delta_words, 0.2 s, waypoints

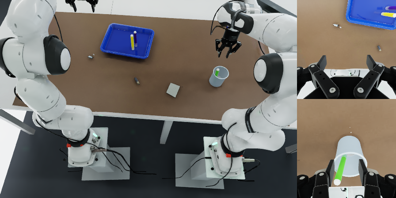R 440 903 729, -4 96 -28, 99 0 -13, 42. L -309 699 834, 1 99 -13, 100 -1 -3, 88. Camera 1073, 1 90 44, 100 -1 0

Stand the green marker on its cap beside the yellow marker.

R left 10 near 30 tipnear 8 cw 3 tipright 1 close 1 L right 0
